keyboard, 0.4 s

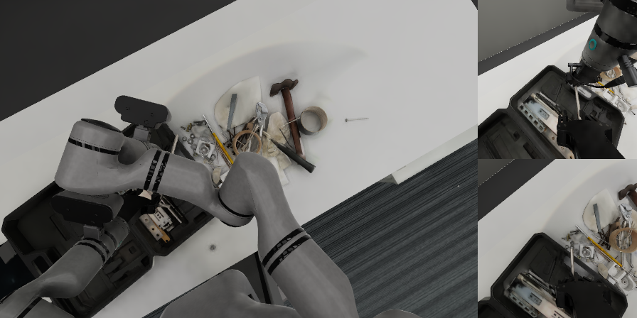R -180 605 48, 1 100 5, 97 0 -22, 8. L -226 572 -42, 9 90 42, 98 0 -20, 38. Camera 706, 1 100 8, 100 -1 0

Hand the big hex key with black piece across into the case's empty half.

R> a3 s3 e2 x8 L> d17 f9 w8 i1 e3 x10
